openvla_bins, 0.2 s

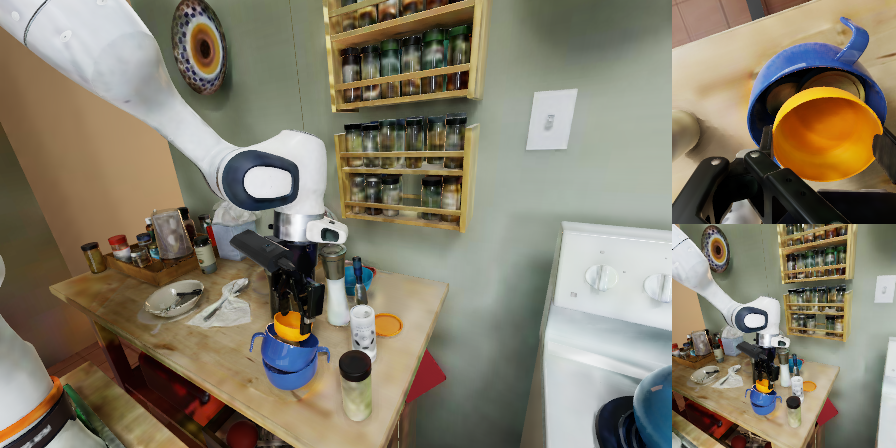R -80 185 555, -8 98 19, -64 -20 74, 72. Camera 460, -8 -94 -34

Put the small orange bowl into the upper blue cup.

128 133 129 128 128 129 95
